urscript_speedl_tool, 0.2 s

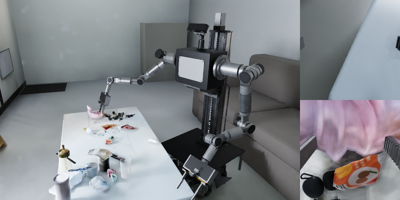R -449 817 1912, -30 94 -17, -46 1 89, 64. L 179 829 914, -58 69 -44, -63 -4 77, 92. Base. Camera 862, 0 34 94, 100 0 0

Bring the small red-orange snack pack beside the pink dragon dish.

speedl(in_tool([0.000, 0.000, 0.000, 0.00, 0.00, 0.00]), a=5) # right
rq_move(76) # right
speedl(in_tool([0.000, 0.000, 0.000, 0.00, 0.00, 0.00]), a=5) # left
rq_move(0) # left
set_base([0.000, 0.000, 0.00])
